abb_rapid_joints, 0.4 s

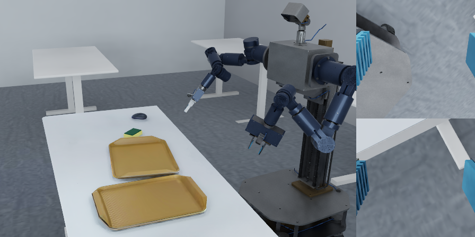R joints 166 -22 -20 136 24 -76 -62, 479 -484 104, 57 -17 -80, -49 -85 -17, 48. L joints -114 -91 126 -117 -34 113 -95, 462 192 110, 6 -42 -91, 61 -71 37, 48. Torso joints 541. Base. Head 0 52. Camera 1515 1528 870, -41 -84 -34, -90 44 0
T_ROB_R: MoveAbsJ [165.8,-22.5,-19.5,136.1,23.7,-76.0,-62.2], vmax, fine, tool0;
T_ROB_R: g_MoveTo 48.5;
T_ROB_L: MoveAbsJ [-114.0,-90.7,126.4,-116.8,-34.1,113.2,-94.7], vmax, fine, tool0;
T_ROB_L: g_MoveTo 47.8;
Set_torso [541.5];
Set_base [0.0,0.0,0.0];
Set_head [0.0,52.0];

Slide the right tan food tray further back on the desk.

T_ROB_R: g_MoveTo 46.9;
T_ROB_L: g_MoveTo 47.1;
Set_base [20.0,-4.2,1.2];
Set_head [0.0,51.9];
